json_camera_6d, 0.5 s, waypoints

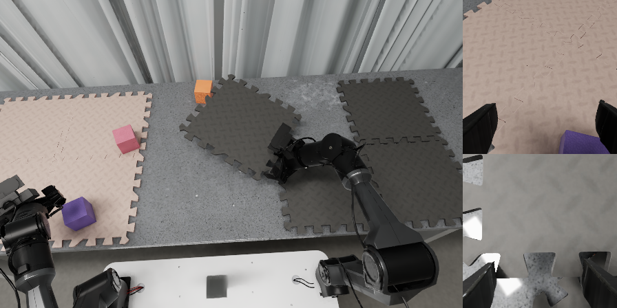R 124 30 815, -49 20 85, 50 -73 46, 72. L -490 122 691, -50 -16 85, 75 -57 33, 87. Camera 795, -2 -52 -85
{"right": {"position": [0.124, 0.030, 0.815], "rotation": [-0.711, -0.655, -0.258, 0.503, -0.729, 0.465], "gripper": 0.072}, "left": {"position": [-0.490, 0.122, 0.691], "rotation": [-0.432, -0.806, -0.406, 0.752, -0.570, 0.331], "gripper": 0.087}}

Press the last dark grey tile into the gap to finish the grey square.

{"right": {"position": [0.154, -0.017, 0.834], "rotation": [-0.476, -0.867, -0.148, 0.816, -0.498, 0.292], "gripper": 0.061}, "left": {"position": [-0.490, 0.123, 0.690], "rotation": [-0.432, -0.805, -0.406, 0.751, -0.570, 0.332], "gripper": 0.088}}
